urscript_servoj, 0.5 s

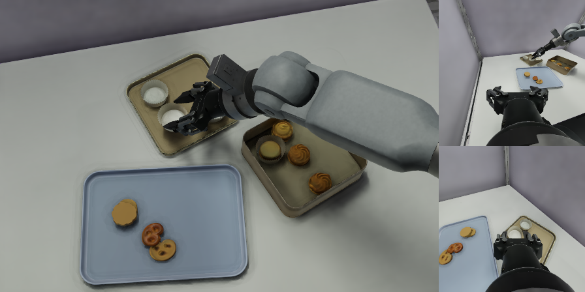R joints -2 71 -57 61 55 -28 -19, 645 71 63, 35 60 -72, 87 -50 0, 56. L joints 129 -72 -74 -136 -28 32 31, 296 346 164, 78 -20 -60, -25 -97 1, 102. Camera 142 79 1005, 40 -8 -91, -20 -98 0
servoj([-0.0402, 1.2359, -0.9898, 1.0715, 0.9679, -0.4956, -0.3318]) # right
rq_move(116) # right
servoj([2.2479, -1.2629, -1.2968, -2.3677, -0.4846, 0.5512, 0.5446]) # left
rq_move(0) # left

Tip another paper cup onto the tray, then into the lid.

servoj([-0.0558, 1.2660, -1.0478, 1.0044, 0.9875, -0.4266, -0.3318]) # right
rq_move(71) # right
